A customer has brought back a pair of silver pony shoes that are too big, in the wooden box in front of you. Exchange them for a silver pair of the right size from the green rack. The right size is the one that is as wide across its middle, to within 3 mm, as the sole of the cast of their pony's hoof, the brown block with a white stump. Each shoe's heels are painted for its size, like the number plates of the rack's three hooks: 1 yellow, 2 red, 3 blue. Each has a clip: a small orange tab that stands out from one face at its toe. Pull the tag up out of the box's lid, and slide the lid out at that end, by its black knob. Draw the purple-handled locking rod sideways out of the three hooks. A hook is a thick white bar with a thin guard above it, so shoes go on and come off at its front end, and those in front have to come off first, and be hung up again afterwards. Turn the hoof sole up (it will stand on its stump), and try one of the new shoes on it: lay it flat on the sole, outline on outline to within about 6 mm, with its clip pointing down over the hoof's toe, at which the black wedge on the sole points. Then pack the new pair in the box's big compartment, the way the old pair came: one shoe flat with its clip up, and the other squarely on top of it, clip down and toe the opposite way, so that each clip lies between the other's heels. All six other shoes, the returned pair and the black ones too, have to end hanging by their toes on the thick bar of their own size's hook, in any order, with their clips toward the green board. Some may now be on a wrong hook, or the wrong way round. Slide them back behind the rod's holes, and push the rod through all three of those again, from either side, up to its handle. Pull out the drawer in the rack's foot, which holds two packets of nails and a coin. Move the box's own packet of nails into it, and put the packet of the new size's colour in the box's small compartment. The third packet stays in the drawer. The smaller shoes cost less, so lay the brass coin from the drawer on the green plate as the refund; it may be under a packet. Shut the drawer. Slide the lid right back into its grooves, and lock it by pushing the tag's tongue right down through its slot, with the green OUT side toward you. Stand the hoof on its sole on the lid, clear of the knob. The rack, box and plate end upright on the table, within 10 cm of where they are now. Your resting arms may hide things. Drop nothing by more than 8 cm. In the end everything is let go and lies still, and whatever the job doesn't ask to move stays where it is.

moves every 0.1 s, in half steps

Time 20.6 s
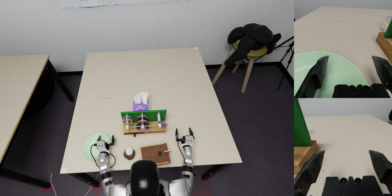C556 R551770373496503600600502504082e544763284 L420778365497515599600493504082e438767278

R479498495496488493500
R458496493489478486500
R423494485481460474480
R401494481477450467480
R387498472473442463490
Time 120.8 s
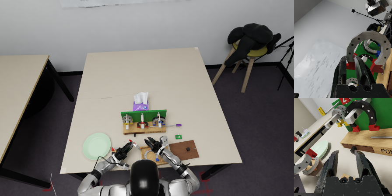C556 R488761351424512564559554560030e552757288 L470742337576468556542591494014e413740278

R504492452467432535500 L543494461542526562490
R507492452464432535500 L543496461541526563490
R510490449464434535500 L540496464538524557490
R508490448461434534500 L536498468537522553490
R510490449461438529500 L525498477529516539490
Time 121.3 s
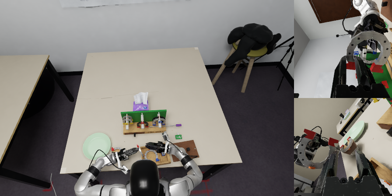C556 R487758339401499512507578562030e555750296 L479741328595495532499598519014e411733280

R511490454461442526500 L516500485519510526490
R512492466470458521500 L506500494510504513490
R509498478477472514500
R507502490489486505500 L497496506
R507502499496496501500 L498494507
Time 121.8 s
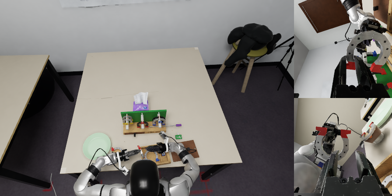C556 R488756332402486486481587546030e552748303 L480742326596502528491596526014e411731280

R507500504 L498494507
R506498506 L497496506
R506500506 L498498504
R506500506 L498498504
R504500504
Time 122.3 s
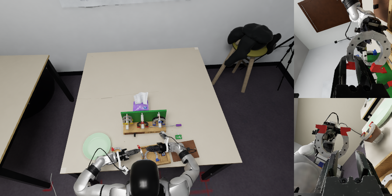C556 R488757333402486487481587546030e551748303 L480742327596502529490596526014e411731280

R503498503
hold
hold
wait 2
R482498495500498503500
R463494493
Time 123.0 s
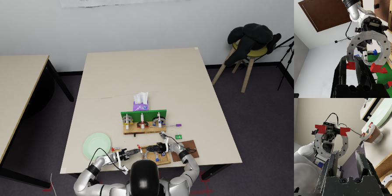C556 R487757333402486487482587546030e551748303 L480741327596501529491596526014e411731280

R454492492
R452488493503498503500
R462488495
R469488496
R482492498
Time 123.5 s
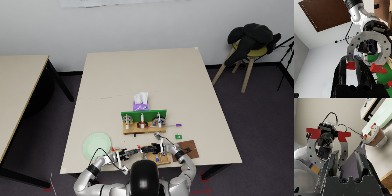C556 R479756331402487486481587546030e548751304 L480741327596501529491596526014e411731280

R490492498
R494492500
R494492500
R496492498
R496492498
R496494498500498503471
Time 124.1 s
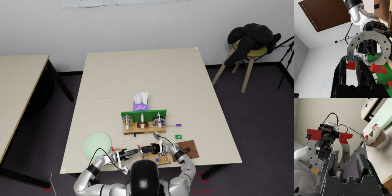C556 R478755331402486486481586547023e547751304 L480741327596501529491596526014e411731280

R497496500500500503471
R500500500499500501485
R500500500500500500488
R500500500500500500488
R500500500500500500488
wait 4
L501500499500500500514
L501500499500500500510
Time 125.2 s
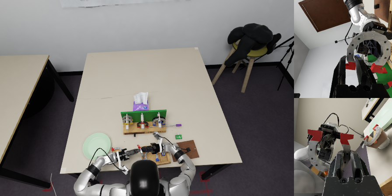C556 R478755331402485485480586547013e547751304 L480741327596501529491596526020e411731280

L500500500500500500507
hold
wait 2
L483500494
L468500489
L456500486
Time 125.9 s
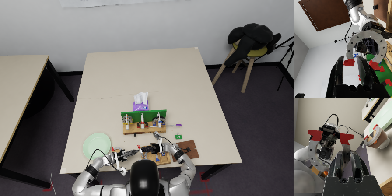C556 R478755331402485485480586547013e548750304 L476742326596501529492597525023e410728278

L454496486
R528492492 L479510495497498514500
R558482486503500500490 L504522507492494527500
R591466477 L528540515482488545500
R605456471 L534556518475482557500
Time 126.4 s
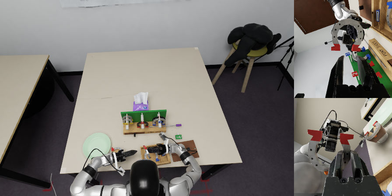C556 R490753329402487486482586548013e555747300 L475746327592521533471594519023e411724279

R613452467498498504490 L535566514469476563500
R610450467 L532572511467474567500
R587458475 L525574506466472569500
R565466482 L518576502464472570500
R534480489 L511578497464468573500
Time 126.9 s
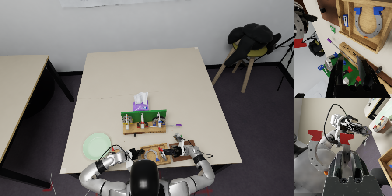C556 R510745323402485485480586546013e566737292 L485758329563568537429570493023e417733294

R516490496 L507576496466466574500
R506496500 L502574493471464574500
R506500500 L497572494474464574500
R506500500 L493568496479464570500
R504500502 L489568494483466566500
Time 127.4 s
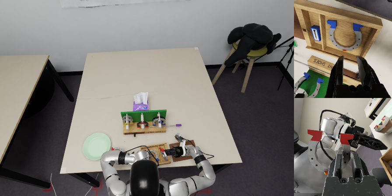C556 R511744323402484485479586547013e567736291 L490771327513595529408522467023e439735315

R504500502 L485558493488472551500
L485544493489478535500
L487522501495486518500
L493506504500494508500
L497498506
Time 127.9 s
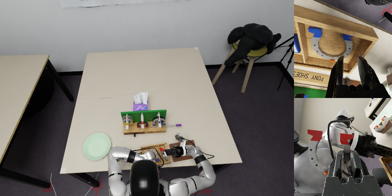C556 R511744323402484485479586547013e567736291 L488778325490597522410501456023e449730319

L501496504
L501496504
L503494506
L501496504
hold
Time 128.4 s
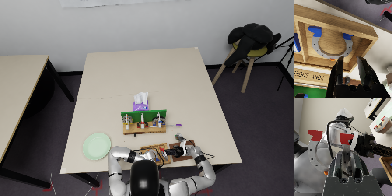C556 R511744323402484486479586547013e567736291 L488778325490597523410501456023e449730319

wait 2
L501516501
L501532501
L501540501
L500538503e510498502
L500530503e513488505
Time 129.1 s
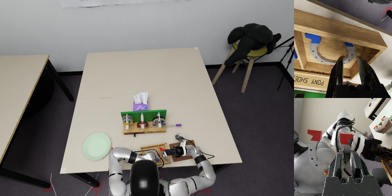C556 R511744323402484486479586547013e567736291 L488784326490596524410502457023e450732319

L496526498
L496518496
L499508499
L499504499
L500504497
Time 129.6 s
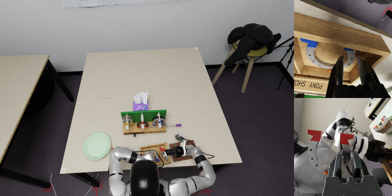C556 R511744323402485486480586547013e567736291 L488786326490596524410501456023e451731319

L499504496
L500504497
L499502499499500501477
L499502499499500501477
L499500499500500500488
L499500499500500500488
L499500499500500500488
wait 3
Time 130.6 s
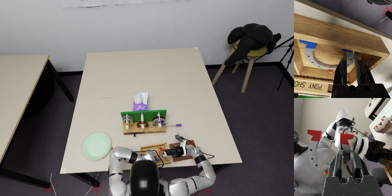C556 R511744323402485486480586547013e567736291 L488786326490597524410501456013e451730319

hold
L500478500
L501454499
R491508503509496492490 L503434500
R484516504520490483490 L504428502e500434503
R472532508537484473490 L470444495499516496490e456434492
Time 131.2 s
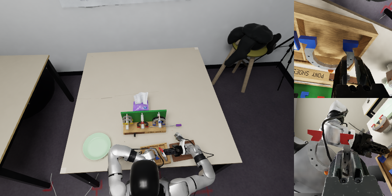C556 R509745323402492481483583553013e566736294 L487776326489596525410501457013e448723318

R464544509547478466490 L435464484493532493490
R462552512553474460490 L406490471492544494490
R463556513553472457490 L402500464494552494490
R466558516553470457490 L405508453497552500490
R469558516555468456490 L408508444501550504490
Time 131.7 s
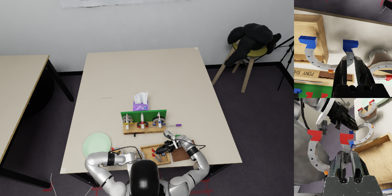C556 R501755326411531466490559580013e560735303 L464773321499597523402503481013e423715305

R471558519556466457490 L435508446504542507490
R474556522556466457490 L454506455504530507490
R474554525555464459490 L485504473501518504490
R475554526555464459490 L493504487500508503490
R475554526553462457490 L499504496
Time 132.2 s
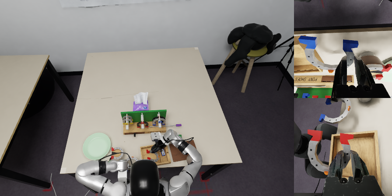C556 R495767331437570466479527594013e552732313 L456773314499597526400500498012e416714293

R480554528555464456490 L497504497
R482548528550466460490
R485544525547466466490
R487532521536474474490e468482519
R490522515527482482490e476484515
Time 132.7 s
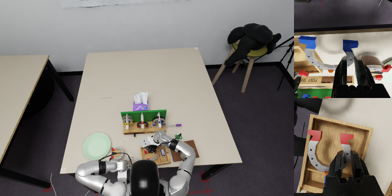C556 R493777336465592481462504592013e544730318 L456773314499597525400500499012e416714293

R494510508514490492490
R493502504507494496490
R490496504506496500490
R491496505
R493496504
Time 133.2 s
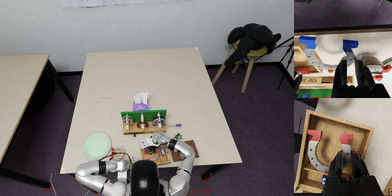C556 R493778336468593483459502591013e543729319 L456774314499597525400500498012e416714293

R493496504
R494496503
R497496503
hold
hold
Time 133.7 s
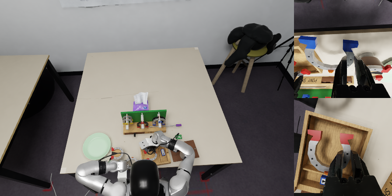C556 R492777337468593484459501591013e542729319 L456774314499597525400500498012e416714293

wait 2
R499518501
R500536503
R501546501
R503546503501502499490
R501536501
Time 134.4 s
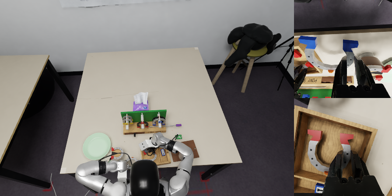C556 R491784337468594486459500591013e541732319 L456774314499597525400500498012e416714293

R503528500
R504516499
R504508499
R503504497
R503504497
R503504497
R503504497
R501504499
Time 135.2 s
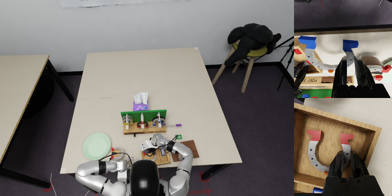C556 R492787337468594486459499591013e541733318 L456774314499597525400500498012e416714293

hold
hold
hold
hold
R500500500500500500514
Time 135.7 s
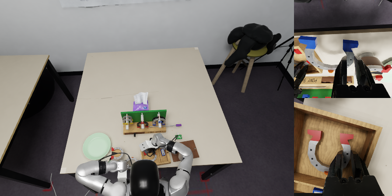C556 R492787337468594486459500591014e541733318 L456774314499597525400500498012e416714293

R500500500500500500512
R500500500500500500508
hold
hold
hold
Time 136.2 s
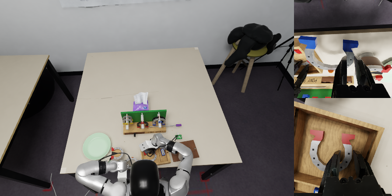C556 R492787337468594485458500591022e541733318 L456774314499597525400500498012e416714293

R501474501
R500450500
R500432494493504510500 L515486516504508490490
R497432486484506518500 L529472530508516479490
R501434477472512538508 L551446548512528461490
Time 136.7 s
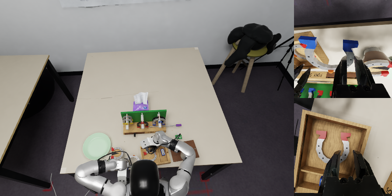C556 R493777337462591485463500593024e545730317 L459770318509595529400508505013e415713292

R501436472465518553508 L568430551514536448490
R502432470459520564500 L581418553518542441490
R499424470459520570500 L584412550520542440490
R501422472460520571500 L585408549523542440490
R505422473460520571500 L584404547524540438490
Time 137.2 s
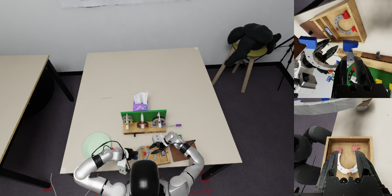C556 R494766331423557472478517596030e556735308 L476754328558576530420547536013e416710292

R506422475460520571500 L581408541524538441490
R512422478460520571500 L576412539524534444490
R516420479462518573500 L557430531521526458490
R520420481462518573500 L540444525515516469490e509514524
R524422482463518574500 L521464516510508482490e504512513
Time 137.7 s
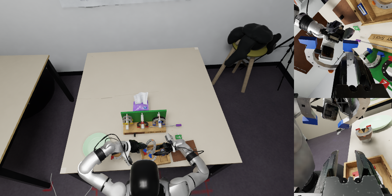C556 R498753326402502479482539590030e561742297 L489742334584550522447564556013e418712298

R527424479463516574500 L511474509507504490490
R529426481464514576500 L506478506507502496490
R532430481464512576500 L504484504
R531438484467510573500 L506484503
R531444487469508569500 L506484503
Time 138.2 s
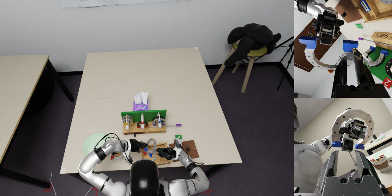C556 R504740323414449499469551580030e561749286 L490741335585548521449563558013e419713298

R526456489478506552500 L504488502
R521468491486502538500 L501492501
R512480492495500521500e491516481 L501494501
R507488493498498513500e490512487 L500496500
R503494492
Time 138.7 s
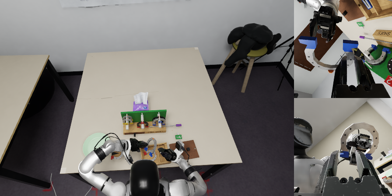C556 R507735323427432507461551577030e559753282 L490740335585547522450563559013e419712298

R502498490
R502498490
R502498490
R500498492
R500498494
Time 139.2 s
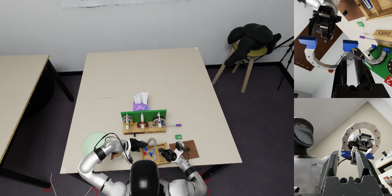C556 R507735322427432506459550576030e559753281 L490739335585547522450563559013e419712298

hold
hold
hold
hold
R484490498500500503500
R469478496500500506500
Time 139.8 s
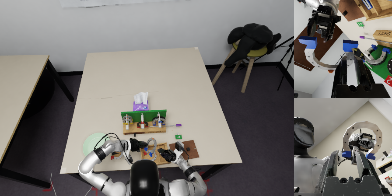C556 R505734322428431506459550576030e558754281 L490739335585547522450563559013e419712298

R462470498500502506500
R463468499500500506500
R470472501
R477478502e483514502
R487488501e486512497
